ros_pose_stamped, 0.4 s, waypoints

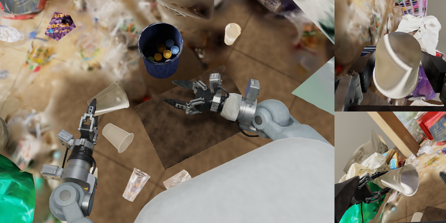R 378 -87 308, 64 77 -3, 58 -51 -63, 101. L 442 126 233, 81 -49 -32, 26 -18 95, 57. Camera 104 38 1207, 23 -10 -97, -41 -91 0
right_pose: {position: {x: 0.3782, y: -0.0871, z: 0.3076}, orientation: {x: -0.715, y: -0.070, z: -0.495, w: 0.490}}
right_gripper: {position: 0.1014}
left_pose: {position: {x: 0.4417, y: 0.1258, z: 0.2333}, orientation: {x: 0.710, y: 0.393, z: 0.293, w: 0.505}}
left_gripper: {position: 0.0570}

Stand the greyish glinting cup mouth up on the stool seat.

right_pose: {position: {x: 0.3676, y: -0.0540, z: 0.3257}, orientation: {x: -0.624, y: -0.072, z: -0.473, w: 0.617}}
left_pose: {position: {x: 0.4002, y: 0.0956, z: 0.2676}, orientation: {x: 0.563, y: 0.530, z: 0.163, w: 0.613}}
left_gripper: {position: 0.0551}
